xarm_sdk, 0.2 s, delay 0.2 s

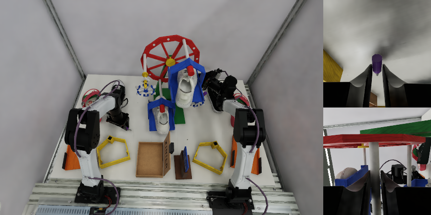R 554 -135 249, 60 79 11, -5 17 -98, 14. L 350 229 25, 0 1 -100, 93 -36 0, 14. Camera -127 33 931, 57 0 -82, 3 -100 3
right.set_servo_cartesian([553.8, -134.8, 248.6, -83.6, 8.3, -36.3])
right.set_gripper_position(139)
left.set_servo_cartesian([350.2, 229.4, 25.3, -180.0, -0.4, 68.8])
left.set_gripper_position(139)

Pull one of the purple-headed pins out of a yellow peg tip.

right.set_servo_cartesian([553.7, -134.7, 248.4, -83.6, 8.2, -36.4])
right.set_gripper_position(0)
left.set_servo_cartesian([348.0, 228.7, 14.8, -178.6, 0.2, 68.7])
left.set_gripper_position(0)
